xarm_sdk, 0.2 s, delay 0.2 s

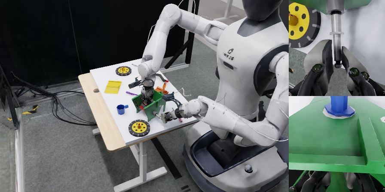R 443 -231 80, 6 0 -100, -95 -31 -6, 6. L 398 -100 56, 45 -58 -68, -89 -27 -37, 11. Camera 880 695 971, -32 -71 -63, -91 41 0
right.set_servo_cartesian([443.0, -231.3, 79.8, -176.7, -1.0, -71.7])
right.set_gripper_position(41)
left.set_servo_cartesian([397.6, -100.1, 56.0, -151.6, -39.7, -92.2])
left.set_gripper_position(71)

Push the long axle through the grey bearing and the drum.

right.set_servo_cartesian([435.9, -223.6, 77.8, -177.5, 0.6, -71.3])
right.set_gripper_position(0)
left.set_servo_cartesian([397.0, -96.9, 56.0, -151.5, -40.8, -93.3])
left.set_gripper_position(0)
